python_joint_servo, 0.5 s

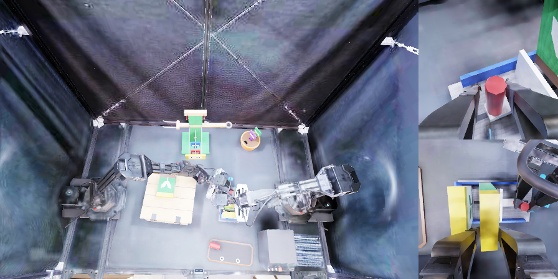R joints 9 -8 30 -4 63 15, -38 -162 129, 6 9 -99, 100 -6 6, 22. L joints 15 37 6 72 -34 -52, 36 -144 59, -33 -84 -44, -93 36 0, 20. Camera -228 18 1229, 42 -4 -91, 1 -100 5
right.servo_j([0.156, -0.143, 0.522, -0.076, 1.104, 0.256])
right.gripper.move(0.022)
left.servo_j([0.264, 0.641, 0.108, 1.253, -0.592, -0.900])
left.gripper.move(0.020)

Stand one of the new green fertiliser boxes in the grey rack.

right.servo_j([0.156, -0.147, 0.536, -0.079, 1.103, 0.257])
right.gripper.move(0.000)
